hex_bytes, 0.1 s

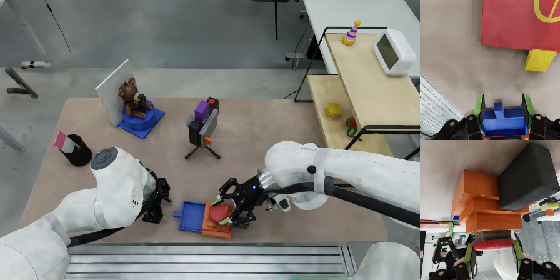R 40 790 238, -76 57 -31, 38 0 -93, 55. L -129 853 269, 29 96 -5, 22 -2 98, 55. Camera 879, 1 85 53, 100 -2 0

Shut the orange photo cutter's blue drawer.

800800800800800800D197EC7F68118007C17C85BE
